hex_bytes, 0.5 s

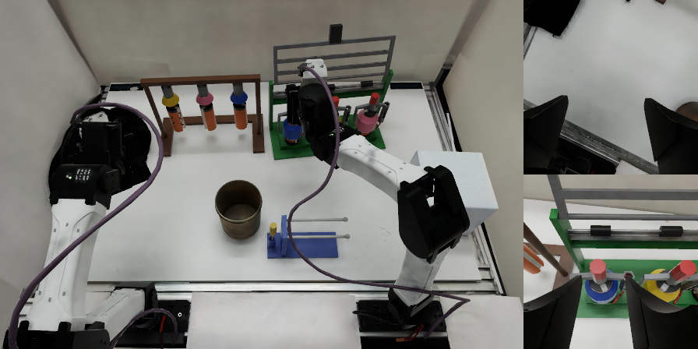R 91 729 668, -11 28 95, 99 0 12, 45. L -327 705 423, -32 72 61, 89 1 45, 84. Camera 954, -1 85 52, 100 2 0

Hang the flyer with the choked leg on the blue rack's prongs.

77D7C78228187E67F2743800800800800800800000
